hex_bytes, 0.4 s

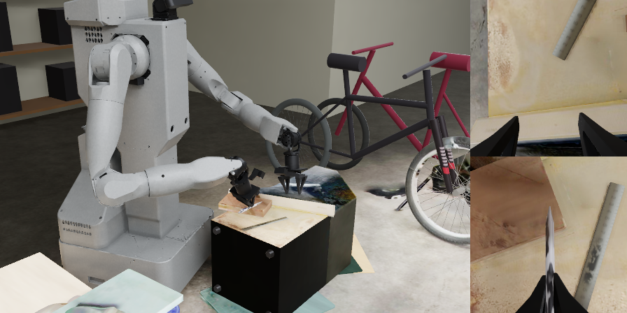R 60 833 1749, 29 87 40, 74 7 -67, 7. L 231 812 1823, 4 96 -29, -81 20 55, 53. Camera 908, 0 34 94, 100 0 0

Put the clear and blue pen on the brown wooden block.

8FA5EA8D48737ED75BFFF92F84C8D17267819706BD
